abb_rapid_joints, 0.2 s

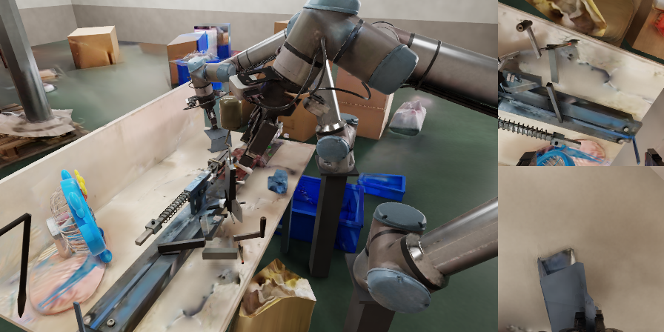R joints 67 -70 98 -113 -102 -220, 550 -453 111, -18 -15 -97, 32 -94 9, 9. L joints 71 -126 112 -103 -82 -16, 376 361 414, 47 -1 -88, 0 100 -1, 87. Camera 350 918 717, 2 -86 -51, -100 -3 1
T_ROB_R: MoveAbsJ [67.1,-69.6,98.1,-112.6,-102.2,-219.8], vmax, fine, tool0;
T_ROB_R: g_MoveTo 8.7;
T_ROB_L: MoveAbsJ [71.5,-126.1,112.2,-102.7,-81.8,-16.3], vmax, fine, tool0;
T_ROB_L: g_MoveTo 87.3;

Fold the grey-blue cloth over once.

T_ROB_R: MoveAbsJ [65.9,-67.8,98.1,-114.7,-102.3,-221.0], vmax, fine, tool0;
T_ROB_R: g_MoveTo 0.0;
